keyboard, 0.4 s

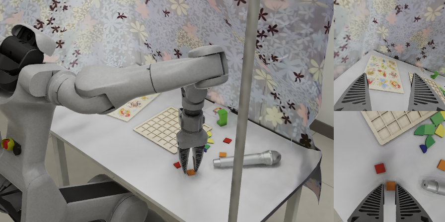R 81 1212 1416, -1 100 -1, 96 1 27, 31. L -314 1064 1728, 62 36 70, 78 -31 -54, 119. Camera 1235, 0 57 82, 100 0 0

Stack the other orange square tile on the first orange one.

R> d36 r50 w28 e8
